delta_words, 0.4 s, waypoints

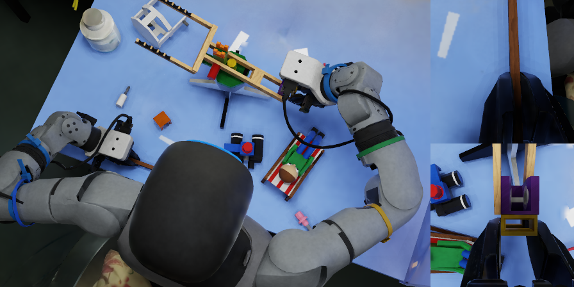R 149 878 292, -46 87 17, 38 2 93, 20. L -167 991 184, 66 71 -25, -34 -2 -94, 8. Camera 1008, 0 98 22, 100 0 0

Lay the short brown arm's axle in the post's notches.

R right 0 close 20 L right 90 up 119 away 56 tipaway 3 cw 1 tipleft 7 close 8
